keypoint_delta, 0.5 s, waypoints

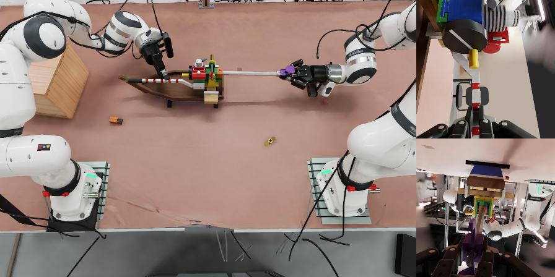R 311 871 639, -100 -4 -1, 1 4 -100, 24. L -169 849 600, 48 -2 -87, 1 -100 2, 12. Camera 1027, 0 93 37, 100 0 0

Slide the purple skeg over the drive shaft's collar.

R490500499500501476500499525 L500500500500512500500488500
